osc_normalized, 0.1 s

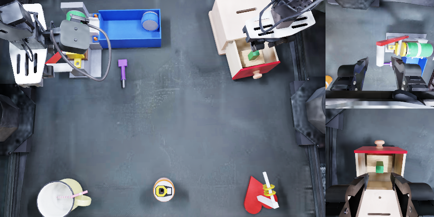R 159 -258 134, -1 0 -100, -20 98 1, 39. L 95 245 218, 2 0 -100, 100 4 2, 47. Camera -108 3 744, 18 0 -98, -2 -100 0

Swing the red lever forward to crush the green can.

[0.000, 0.000, 0.000, 0.000, 0.000, 0.000, -0.27, -0.001, -0.001, -0.034, 0.007, 0.004, -0.002, -0.48]
